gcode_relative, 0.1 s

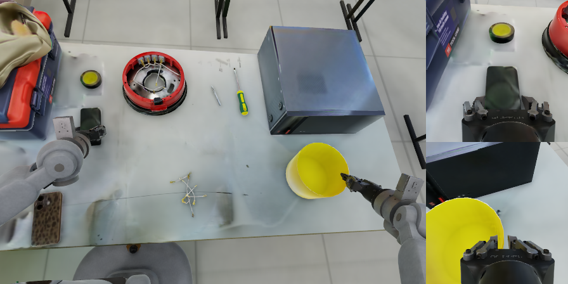R 322 -749 95, 58 -7 -81, -25 -96 -9, 19. L 525 89 10, 64 7 -76, 11 -99 0, 69. Camera 150 -200 850, 35 -14 -93, -5 -99 13

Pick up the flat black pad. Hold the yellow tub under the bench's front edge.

T1 G91 G1 X-0.4 Y-0.1 Z0.0 A0.0 B0.0 C0.0 S0.0
T2 G91 G1 X-0.4 Y-0.4 Z0.2 A0.0 B0.0 C0.0 S28.5
